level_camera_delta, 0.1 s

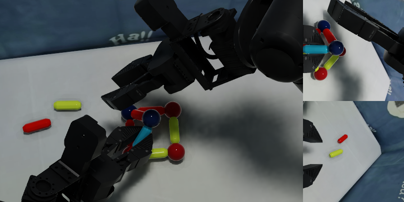R -66 671 322, -71 70 0, 31 31 90, 46. L -19 714 246, 50 61 61, 78 -1 -63, 18. Camera 761, 0 91 41, 100 0 0

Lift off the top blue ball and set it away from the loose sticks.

R521493494494510498501 L500500500500500500482
